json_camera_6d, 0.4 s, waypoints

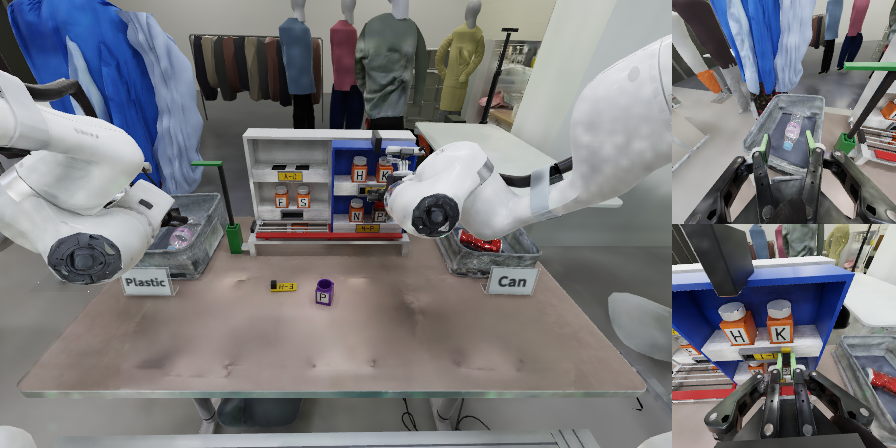R 137 -82 768, -3 -21 98, 100 0 3, 14. L -421 -26 664, -36 -20 91, 93 -19 33, 59. Camera 561, 2 -83 -55
{"right": {"position": [0.137, -0.082, 0.768], "rotation": [0.010, -0.979, -0.205, 1.000, 0.005, 0.028], "gripper": 0.014}, "left": {"position": [-0.421, -0.026, 0.664], "rotation": [-0.107, -0.961, -0.253, 0.927, -0.189, 0.325], "gripper": 0.059}}

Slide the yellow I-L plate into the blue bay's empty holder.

{"right": {"position": [0.123, -0.082, 0.766], "rotation": [0.013, -0.979, -0.203, 1.000, 0.008, 0.023], "gripper": 0.000}, "left": {"position": [-0.420, -0.025, 0.664], "rotation": [-0.108, -0.961, -0.256, 0.926, -0.191, 0.326], "gripper": 0.058}}
